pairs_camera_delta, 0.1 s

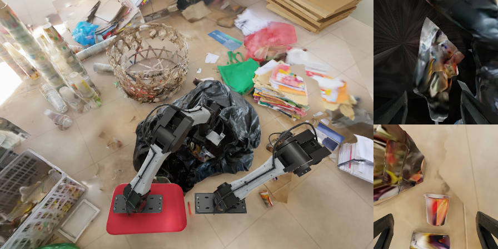R 562 197 979, 42 25 87, 47 77 -44, 92. L 89 88 1003, 5 58 81, -53 71 -47, 60. Camera 1089, 0 -51 -86

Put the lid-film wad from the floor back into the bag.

R: position x=-7 y=-50 z=-6 rotation rx=+3.9 ry=-1.0 rz=-3.2 grip=+1 | L: position x=-1 y=-31 z=-41 rotation rx=+1.9 ry=-1.5 rz=-6.0 grip=-1
